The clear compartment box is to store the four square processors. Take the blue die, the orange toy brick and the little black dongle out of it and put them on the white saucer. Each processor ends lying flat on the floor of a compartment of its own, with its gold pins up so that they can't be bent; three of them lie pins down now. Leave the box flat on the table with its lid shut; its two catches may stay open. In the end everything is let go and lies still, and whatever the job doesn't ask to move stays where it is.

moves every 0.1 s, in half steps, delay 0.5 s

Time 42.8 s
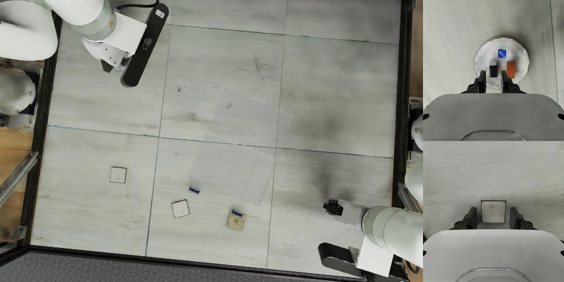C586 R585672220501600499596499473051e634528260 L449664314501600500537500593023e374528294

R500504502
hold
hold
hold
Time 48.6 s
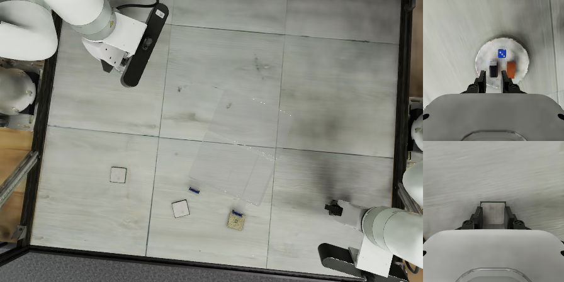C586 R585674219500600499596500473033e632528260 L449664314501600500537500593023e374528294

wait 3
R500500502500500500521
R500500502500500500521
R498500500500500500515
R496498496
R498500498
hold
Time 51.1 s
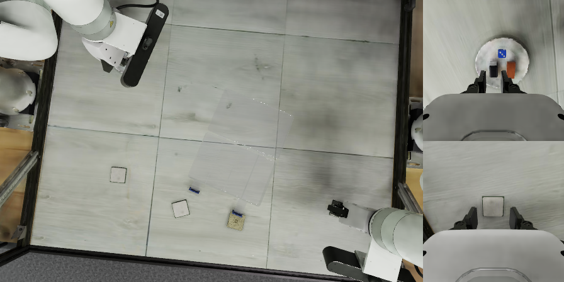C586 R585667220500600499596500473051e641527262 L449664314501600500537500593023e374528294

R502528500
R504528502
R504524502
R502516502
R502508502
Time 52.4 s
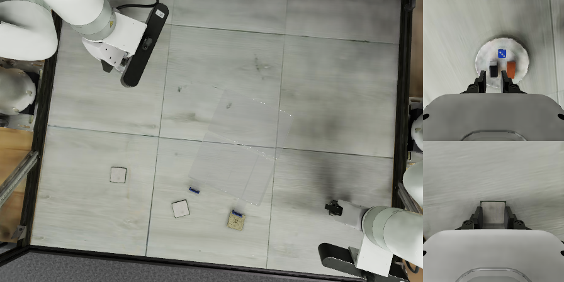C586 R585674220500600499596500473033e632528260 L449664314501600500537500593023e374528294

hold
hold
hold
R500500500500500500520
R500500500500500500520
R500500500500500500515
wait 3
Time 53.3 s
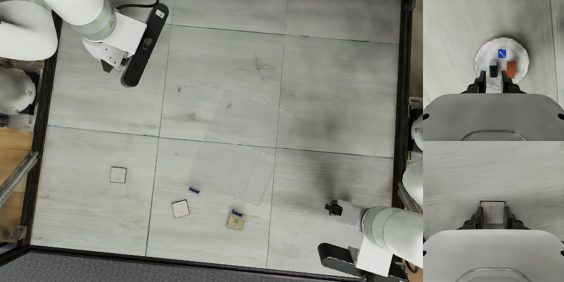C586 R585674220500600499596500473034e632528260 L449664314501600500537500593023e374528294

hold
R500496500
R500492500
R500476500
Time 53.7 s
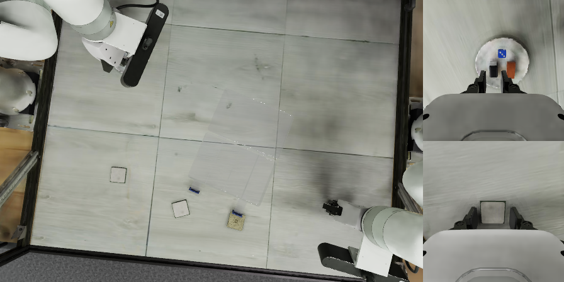C586 R585674220500600499596500473051e633528260 L449664314501600500537500593023e374528294

R500462498
R496466496
R496476496
R498490498
R498500498
R500504500
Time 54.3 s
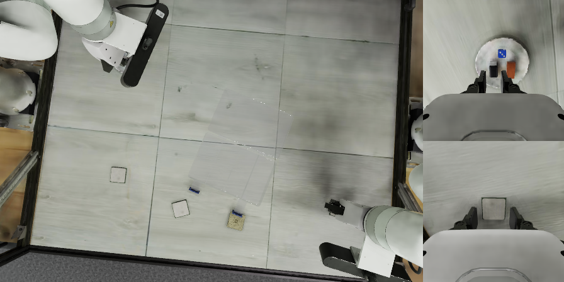C586 R585671220501600500596499473051e636528261 L449664314501600500537500593023e374528294

hold
hold
hold
R500504500
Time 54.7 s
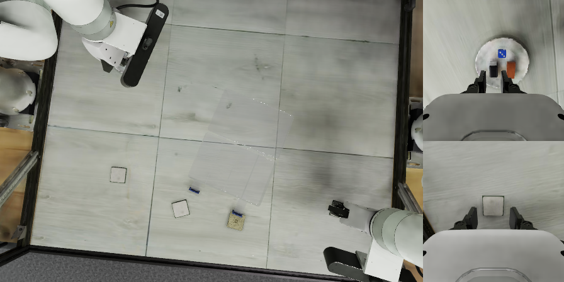C586 R585667220500600499596500473051e642527262 L449664314501600500537500593023e374528294

R500508500
R500518500
R502526500
R504528502
R504524502
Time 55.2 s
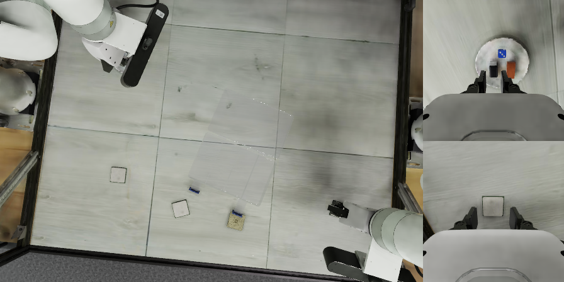C586 R585667220500600499596500473051e641527262 L449664314501600500537500593023e374528294

R502516502
R502508500
R500502500500502500479
R498500500500500500479
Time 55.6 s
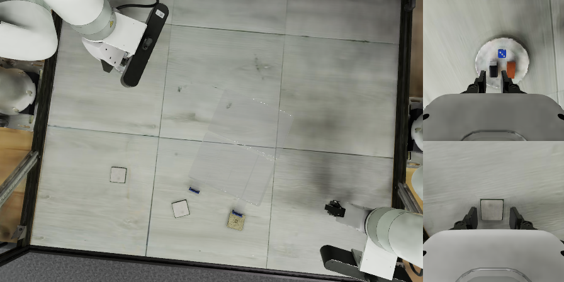C586 R585671220499600499596500473051e636528261 L449664314501600500537500593023e374528294

R498500500500500500485
R500496500500500500495e496500500
hold
hold
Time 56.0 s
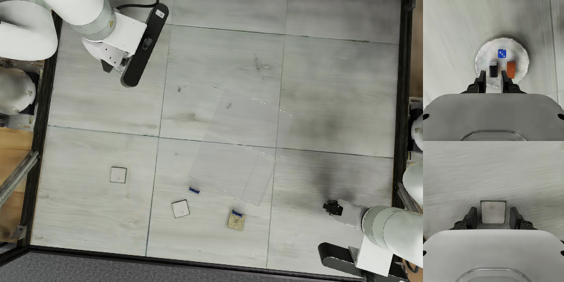C586 R585674220500600499596500473048e632528260 L449664314501600500537500593023e374528294

hold
hold
hold
hold
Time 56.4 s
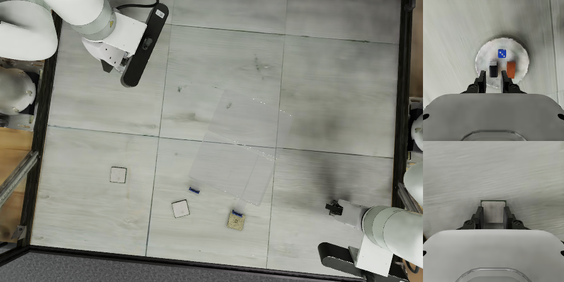C586 R585673220500600499596500473031e633528260 L449664314501600500537500593023e374528294

hold
R500500500500500500521
R500500500500500502521
R500500500500500500515
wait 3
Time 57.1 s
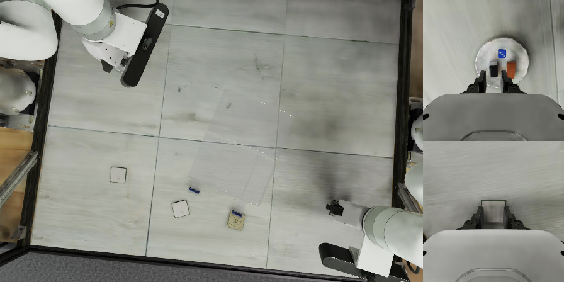C586 R585673220500600499596500473034e633528260 L449664314501600500537500593023e374528294

hold
R500496500
R500492500
R500476498
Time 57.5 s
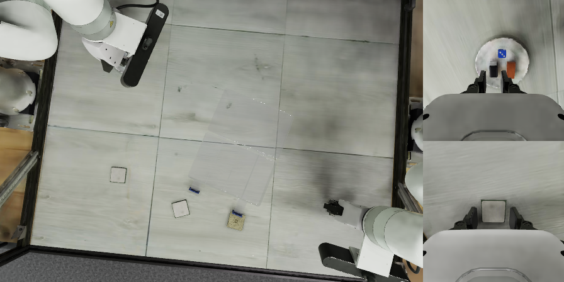C586 R585673220500600499596500473051e633528260 L449664314501600500537500593023e374528294

R500462498
R496464496
R494474496
R496492498
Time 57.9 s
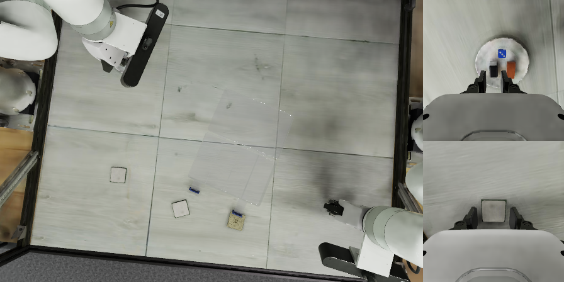C586 R585673220500600499596499472051e635528260 L449664314501600500537500593023e374528294

R498502498
R502504502
hold
hold
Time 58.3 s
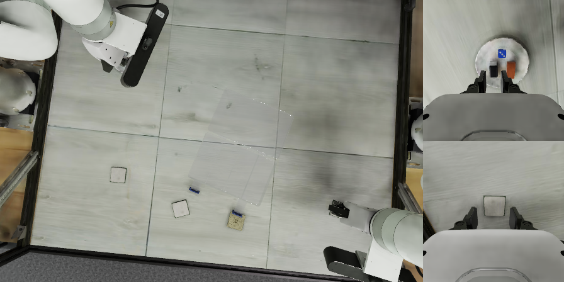C586 R586667220501600500596499473051e642527262 L449664314501600500537500593023e374528294

hold
hold
R498504500
R500506500
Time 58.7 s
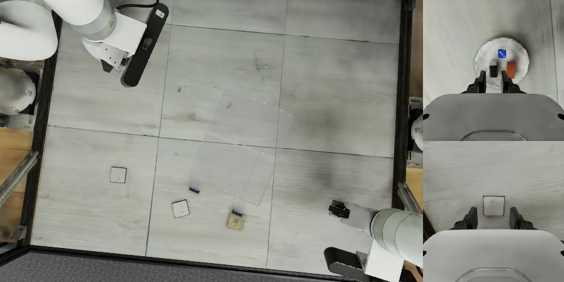C586 R585667220500600499596500473051e642527262 L449664314501600500537500593023e374528294

R502518500
R500526500
R504528502
R504526502
R502516502
R504508502
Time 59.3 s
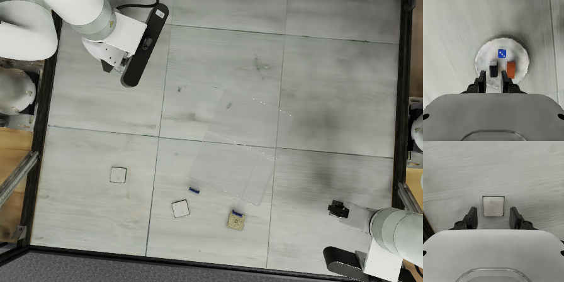C586 R585668220500600499596500473051e641527262 L449664314501600500537500593023e374528294

R500502500500500500479
R500502500500500500479
R500502500500500500485
hold
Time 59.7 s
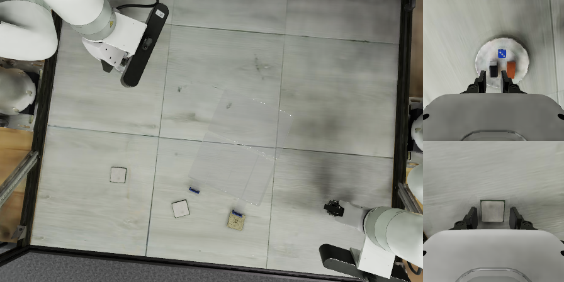C586 R585673220500600499596500473051e635528260 L449664314501600500537500593023e374528294

hold
hold
hold
hold
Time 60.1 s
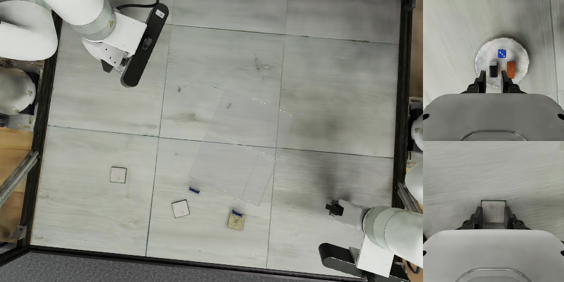C586 R585673220500600499596500473032e633528260 L449664314501600500537500593023e374528294

hold
hold
hold
R500500500500500500521
R500500500500500500521
R500500500500500500515
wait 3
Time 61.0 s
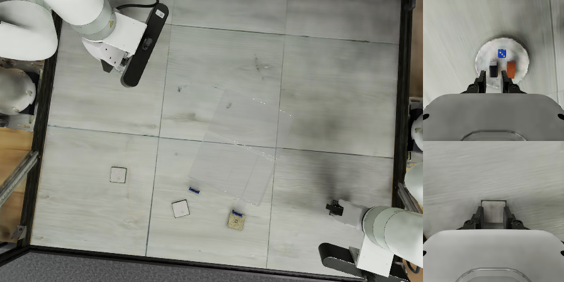C586 R585673220500600499596500473034e633528260 L449664314501600500537500593023e374528294

hold
R500494500
R500490500
R500476498
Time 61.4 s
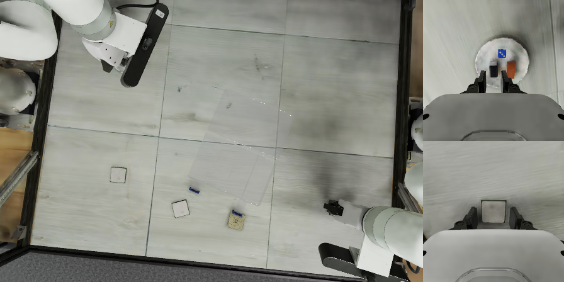C586 R585673220500600499596500473051e634528260 L449664314501600500537500593023e374528294

R500462498
R496466496
R496476496
R500492498
R498500498
hold
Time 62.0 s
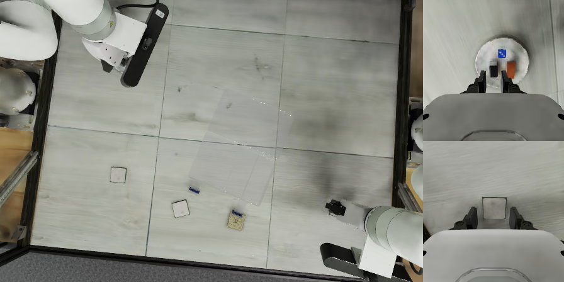C586 R586670220501600500596499472051e637528261 L449664314501600500537500593023e374528294

hold
hold
hold
R500504500
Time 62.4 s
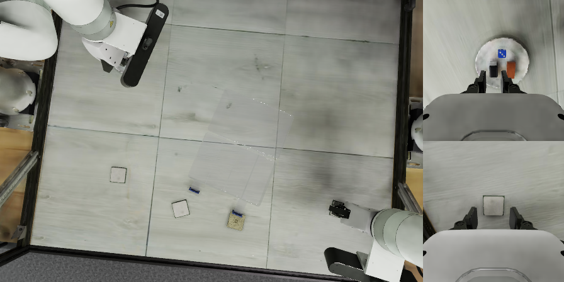C586 R585666220500600499596500473051e643527263 L449664314501600500537500593023e374528294

R500508500
R502518500
R502526502
R504528504
R504526502
R504516502
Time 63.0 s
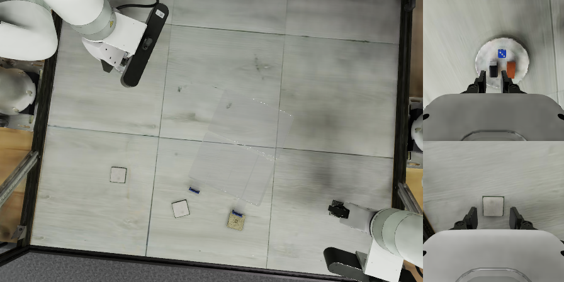C586 R585667220500600499596500473051e641527262 L449664314501600500537500593023e374528294

R504508502
R500504500500500500479
R500502500500500500479
R500500500500500500485
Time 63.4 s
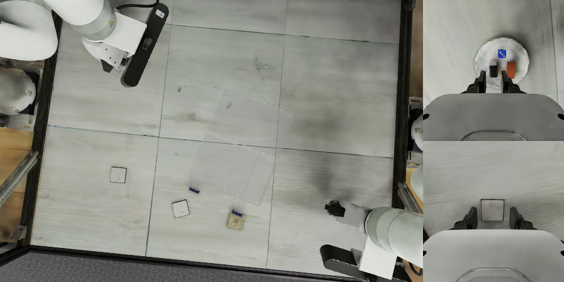C586 R585672220500600499596500473051e636528261 L449664314501600500537500593023e374528294

hold
hold
hold
hold
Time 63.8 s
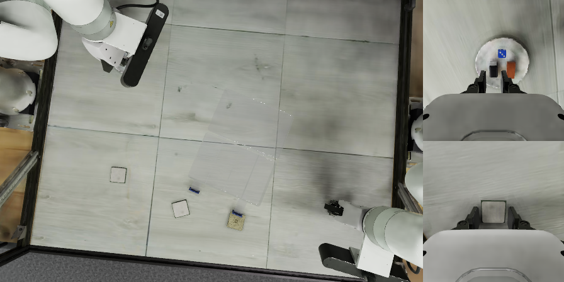C586 R585673220500600499596500473040e633528260 L449664314501600500537500593023e374528294

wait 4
R500500500500500500521
R500500500500500500521
R500500500500500500515
hold
hold
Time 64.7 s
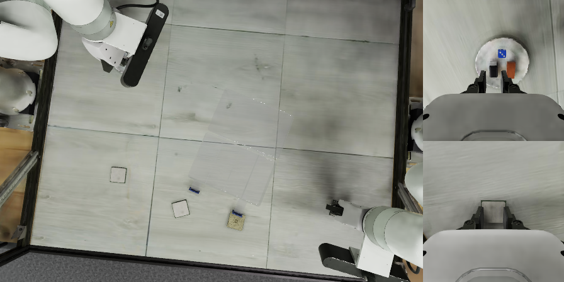C586 R585673220500600499596500473031e633528260 L449664314501600500537500593023e374528294

hold
hold
R500496500
R500492500
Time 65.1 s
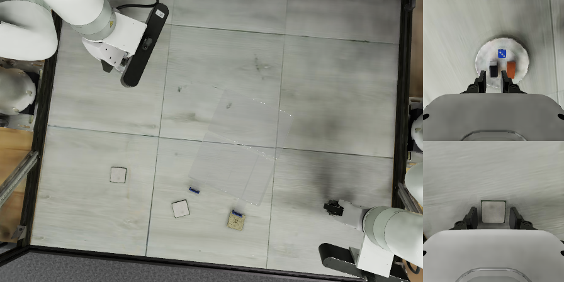C586 R585673220500600499596500473051e633528260 L449664314501600500537500593023e374528294

R500476500
R500462500
R496466496
R496476496
R498492500
R498502500
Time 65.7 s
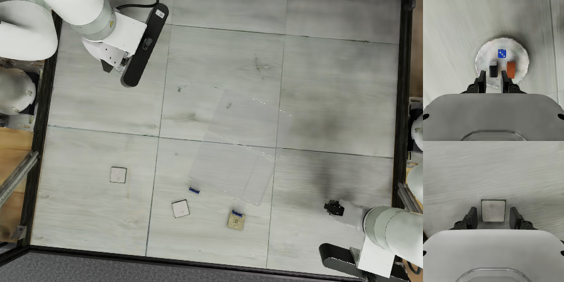C586 R585672220501600499596499473051e635528261 L449664314501600500537500593023e374528294

R500504502
hold
hold
hold
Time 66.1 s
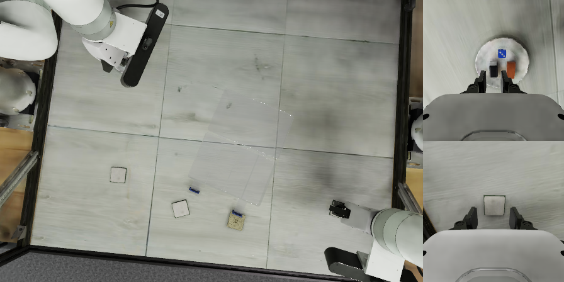C586 R585666220500600499596500473051e643527262 L449664314501600500537500593023e374528294

R500504500
R500508500
R502518500
R502526500
R504528502
R504526502
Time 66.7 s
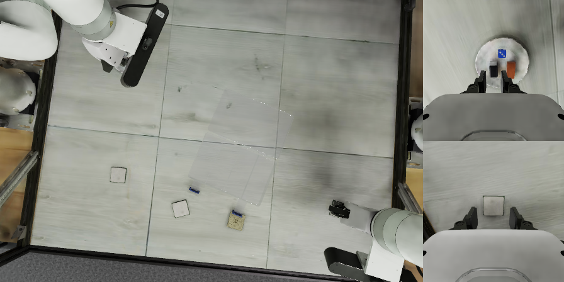C586 R585667220500600499596500473051e642527262 L449664314501600500537500593023e374528294

R502516502
R502508502
R500504500500500500479
R500502500500500500479
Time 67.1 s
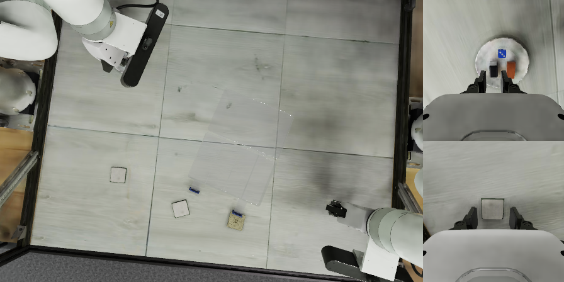C586 R585670220499600499596500473051e638528261 L449664314501600500537500593023e374528294

R500500500500500500485
hold
hold
hold
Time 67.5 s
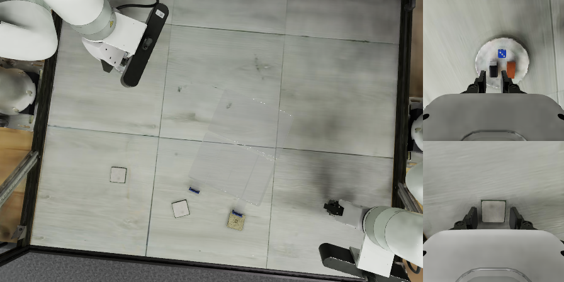C586 R585673220500600499596500473048e634528260 L449664314501600500537500593023e374528294

hold
hold
hold
hold
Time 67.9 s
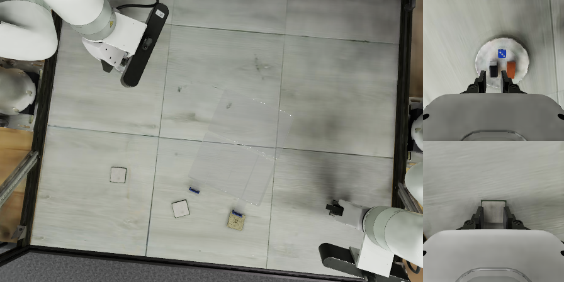C586 R585673220500600499596500473031e633528260 L449664314501600500537500593023e374528294

hold
R500500500500500500521
R500500500500500500521
R500500500500500500515
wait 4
R500496500
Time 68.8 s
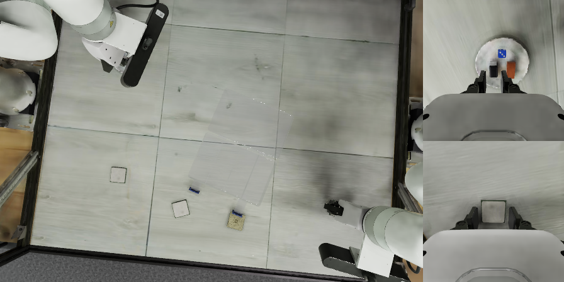C586 R585673220500600499596500473049e633528260 L449664314501600500537500593023e374528294

R500492500
R500476498
R500462498
R496466496
R496476498
R498492500
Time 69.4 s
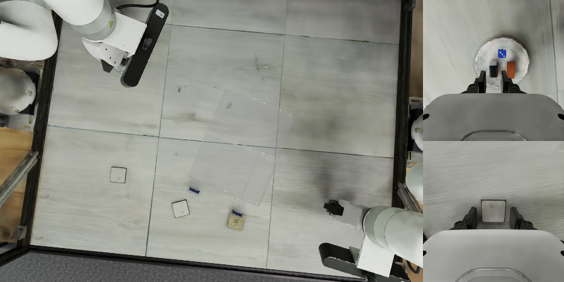C586 R585673220500600499596500473051e635528260 L449664314501600500537500593023e374528294

R498502498
R500504500
hold
hold
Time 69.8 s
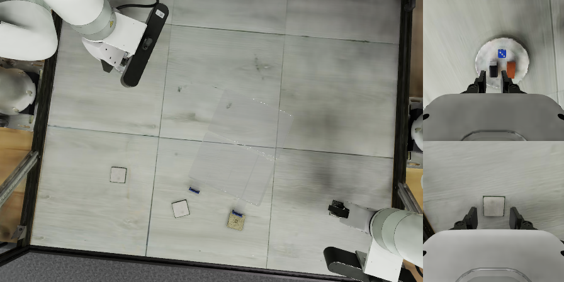C586 R585667220500600499596500473051e642527262 L449664314501600500537500593023e374528294

hold
R500504500
R500508500
R502518500
